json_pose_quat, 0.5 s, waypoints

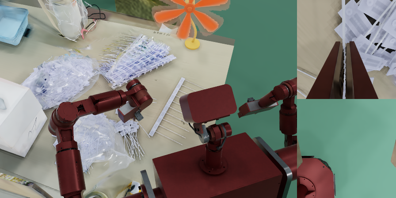R 338 -411 60, 25 2 -97, -2 -100 -3, 74. L 470 115 64, 8 2 -100, -39 92 -2, 1. Camera -138 226 1161, 52 -16 -84, -29 -96 0
{"right": {"position": [0.338, -0.411, 0.060], "rotation": [0.013, -0.992, 0.013, -0.128], "gripper": 0.074}, "left": {"position": [0.470, 0.115, 0.064], "rotation": [0.043, -0.198, 0.979, 0.000], "gripper": 0.001}}

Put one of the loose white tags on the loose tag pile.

{"left": {"position": [0.451, 0.120, 0.058], "rotation": [0.038, -0.027, 0.999, 0.000], "gripper": 0.000}}
